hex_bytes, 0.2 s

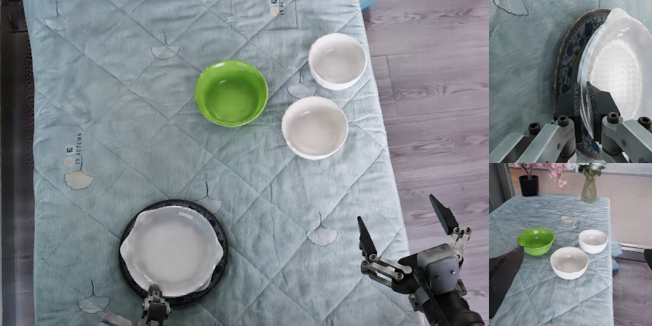R 198 946 295, -28 25 92, 95 -2 30, 100. L -142 1175 226, -7 71 70, 26 -66 70, 7. Camera 1208, 0 94 35, 100 0 0

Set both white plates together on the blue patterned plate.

8008008008008008000007F37E982C7F8802806CE2
